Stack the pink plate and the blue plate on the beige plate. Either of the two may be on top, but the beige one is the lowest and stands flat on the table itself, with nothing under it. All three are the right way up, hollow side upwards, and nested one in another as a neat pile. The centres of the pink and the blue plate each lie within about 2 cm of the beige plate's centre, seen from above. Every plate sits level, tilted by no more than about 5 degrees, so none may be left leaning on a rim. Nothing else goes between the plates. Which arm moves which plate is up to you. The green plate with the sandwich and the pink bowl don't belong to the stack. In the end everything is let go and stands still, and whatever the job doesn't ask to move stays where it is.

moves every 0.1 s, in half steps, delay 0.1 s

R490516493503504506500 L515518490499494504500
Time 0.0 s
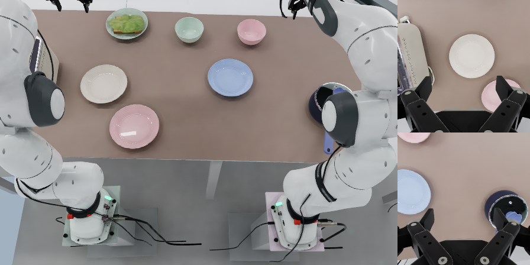C565 R594699451506600504599495485088e597647330 L394693452496600499600504498087e395648336

R481534487504508510500 L532536478496488510500
R471550478507512515495 L549552467494482514495
R467558468509514520495 L559560460495480520495
R466558458510516521500 L560562453496480521500
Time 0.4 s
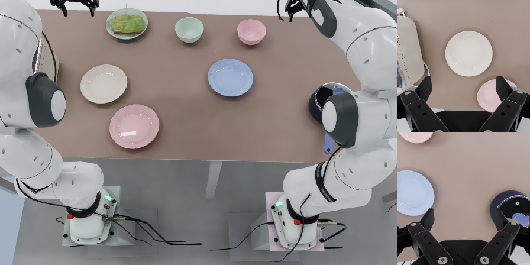C565 R592704451502600504599499483085e597647329 L400698450494600495600506504085e396648336

R476540459510514515500 L541544459499484518500
R477538458510516515491 L536540454499484518491
R473540456510516518491 L535540450500482520491
R467546456513518521491 L543546447499480521491
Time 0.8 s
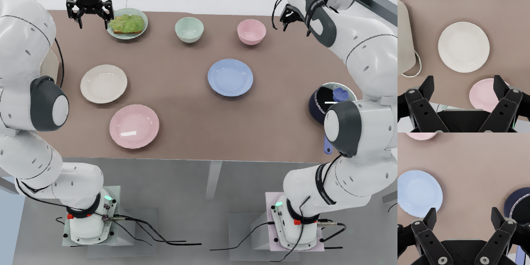C565 R587712447494600507597507477078e596646323 L409707445487599490598514512078e398648335

R477538463511514517500 L535536456500484520500
R477540461510516515490 L536540457500484520490
R473540459510516518491 L538542456499482521491
R467546459512518520491 L543548453499480521491
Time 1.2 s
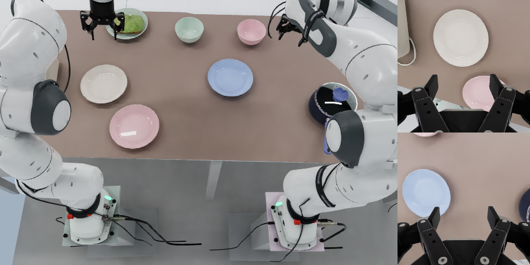C565 R583719444487598511595516472068e596645316 L417714440481597486596522520068e400648334

R474536463510514515500 L535538461500486520500
R474538461510516515491 L536542463499486521491
R471540461510516518491 L539546463497484520491
R467546459512518520491 L546554461496480521491
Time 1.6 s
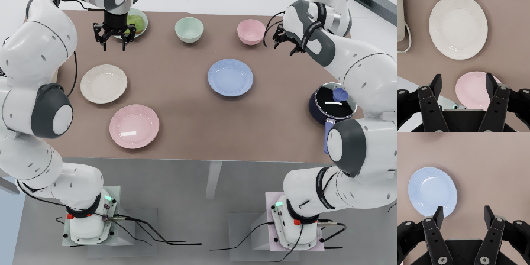C565 R579726440480597515591524467059e596645311 L424721434475595482592529527059e402648334

R476534465510514515500 L535544470496484518500
R476536465510514515490 L536548471495484520490
R474536466510516518491 L538550470495482523491
R470544465513518521491 L546556464493480524491
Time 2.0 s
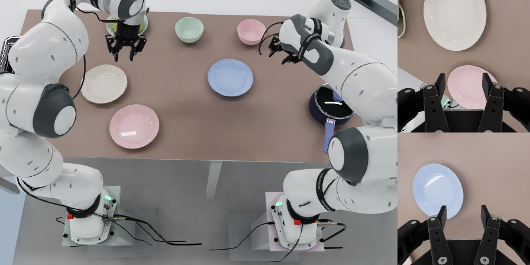C565 R574734436473594519587533462050e596645307 L432728428471593477587536534049e404649336

R478534468510514515500 L536546471495486520500
R480538466511512514490 L538548473495486520490
R478538468511512517490 L536550471496484521490
R474544469514514520491 L544556467495480523491
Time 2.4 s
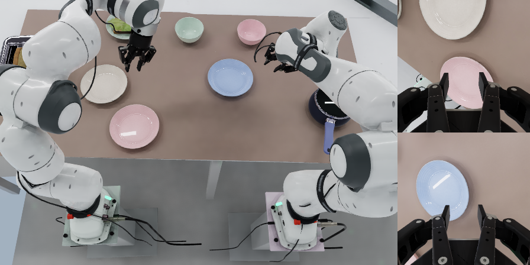C565 R570741433467591524580541457040e596645305 L439736423466590471581543540040e406651341

R483534472511510514500 L534546474495484520500
R484536473511510514500 L537550474495484520500
R481538473511512517500 L537554474495484520500
R477544475513514518500 L544560470495482523500
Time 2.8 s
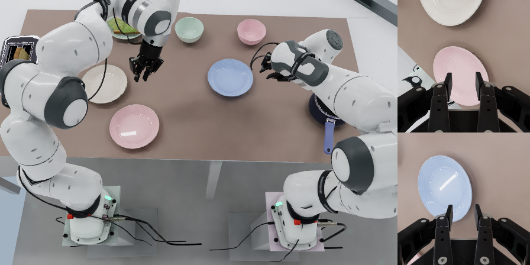C565 R565749430461587530574549454036e597645304 L445744418462586466573550546035e409653345

R486536478510510513500 L537546477496486518500
R487542482510512513500 L538552478493484518500
R486542489509512514500 L534552480493484518500
R487546493509512514500 L532552478495482517500
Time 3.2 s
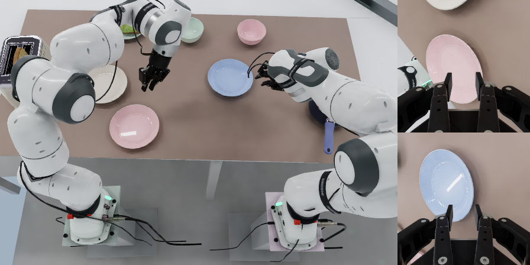C565 R561756427455581537565559452036e598645305 L451754413458581460564558550035e413657351

R490548496507510510500 L531550480493484516500
R496538501506508506500 L527534484494488511500
R497532503504506504500 L523528488496488510500
R497526506504506504500 L518520490496490507500
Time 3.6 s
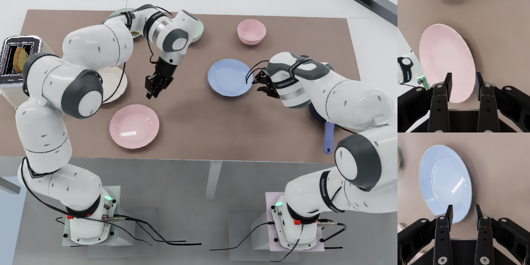C565 R559762425452578541560563451036e598645308 L454761410456578456558562553035e415660356

R499522507504506504500 L515518490496490507500
R499518510503504503500 L514516489496490507500
R500516511504504501500 L514516489496492507500
R499514513504504501500 L515514490496492504500
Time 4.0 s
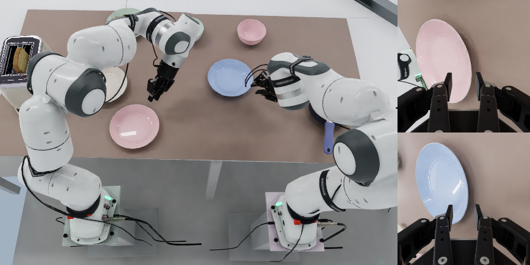C565 R558765424451576542557565450036e598644311 L455765409455577454554564554035e417661358

R499512516506504503500 L515514490496492504500
R499512516504504501500 L514514491496492504500
R502508516 L515510493496492504500
R502506516 L514506494497494503500
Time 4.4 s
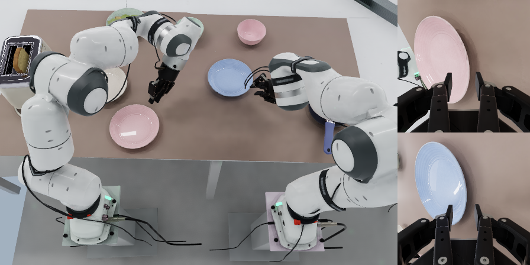C565 R558767424450575544556566450036e597645312 L455767408454575453552566554035e417662359

R502502516 L513500496497494503500
R502500516 L513498496499494501500
R503498514 L511496497
R503498514 L511496497
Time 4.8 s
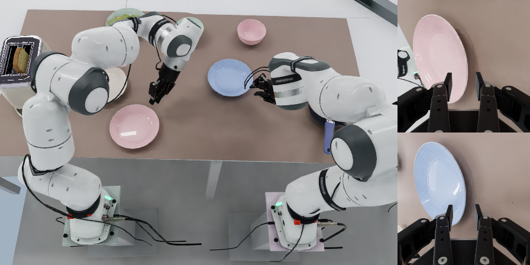C565 R558768424450575544555567450036e597645313 L456768408454575452551566555035e418663360

R502500513 L510498496
R500502508 L506500497
R501502504
hold
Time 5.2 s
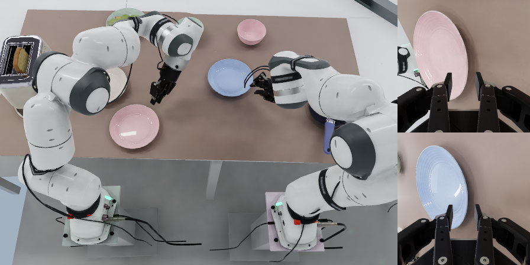C565 R558768426451574545555567450036e597645314 L457767408455575451550566555035e418663360

hold
hold
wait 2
R489514509 L489514489
R476530519 L479530479
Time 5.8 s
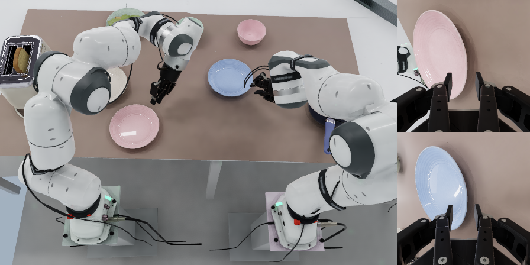C565 R558768426451574545555567450036e596645315 L457768408455574451550567555035e418664361

R471544524 L471542472
R469554529 L470550468
R475550529 L471544472
R478544526 L474534475
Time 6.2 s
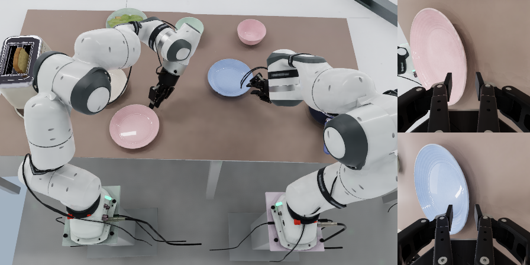C565 R555772429450573546555568451036e594645321 L454773405454573449549568554035e418664361

R483530520 L477522480
R486520514 L480514483
R489510509500500500494 L484508487504500496494
R490504504500500500494 L484504490504500496494
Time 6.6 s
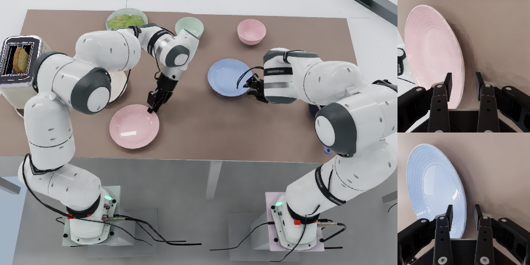C565 R553777431451574545555567450036e591647328 L453777403454573449549569554035e418664361

R493502501500500500493 L486500492504500496493
R494500500 L487498493
R496500499 L489498494
R496500499 L490498496506502497500
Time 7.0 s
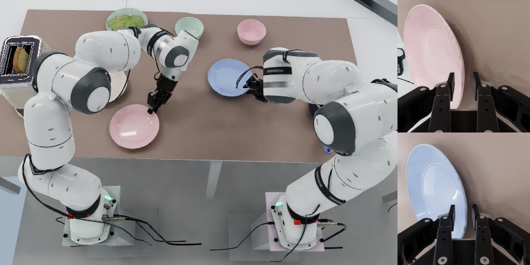C565 R552778432450574545555567450029e591647329 L452777402454573449549569554028e418664361

R499502499500500500495 L490496493503502497495
R501502499500500500495 L493496493503502497495
R503502500500500500490 L494496494501502499490
R504502501500502500494 L496498496501502499494
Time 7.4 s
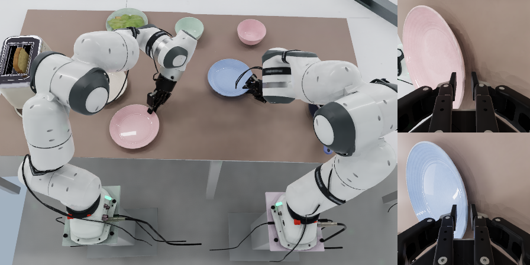C565 R552778431450574545555567450024e591647329 L452777402455574450549567555023e417663360

R504502501500502500495 L496498496501502499495
R504502501
hold
hold
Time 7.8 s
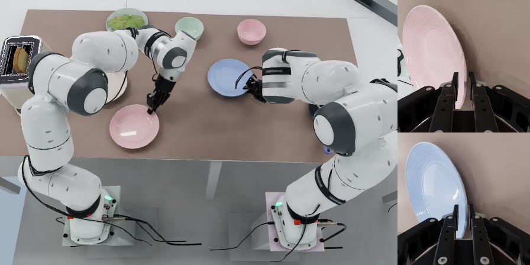C565 R552778431451574545555567450018e591647329 L451777402455574451550567556018e417662359

hold
hold
hold
hold
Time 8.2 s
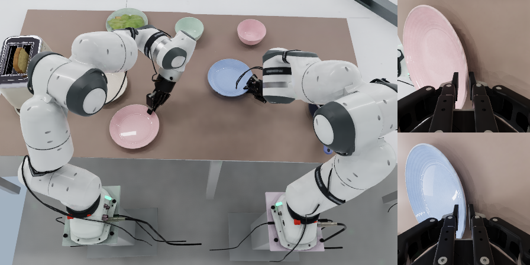C565 R552778432451574545555567450018e591647329 L451777402455575451550567555018e417662358

R499498499500498500482 L500502503500500500482
R499498499500498500482 L500502503500500500482
R499500499500500500483 L500502503499500501483
R500500500500500500495 L500500500499500501493
